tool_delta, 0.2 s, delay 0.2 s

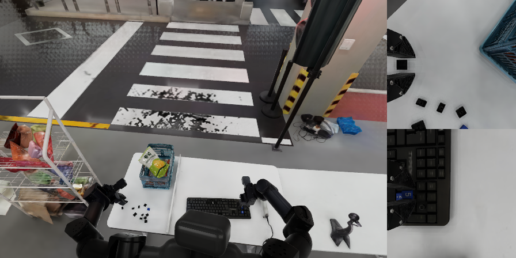R 351 1282 513, 0 100 4, 100 0 -2, 15. L -454 1293 557, 29 94 20, 56 0 -83, 24. Camera 1332, 1 72 69, 100 -2 0

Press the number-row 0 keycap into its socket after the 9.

R500503507500500500485 L494499506500500500501
